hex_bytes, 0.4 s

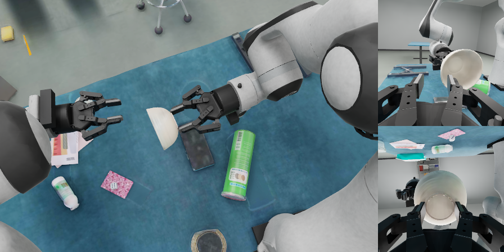R -23 705 293, -91 4 -40, 40 -5 -92, 46. L -193 693 312, 98 3 19, 19 -1 -98, 38. Camera 891, 0 93 36, 100 0 0

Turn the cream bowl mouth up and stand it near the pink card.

8068088077FC80B809EED8028008037F47EE7FE8E7
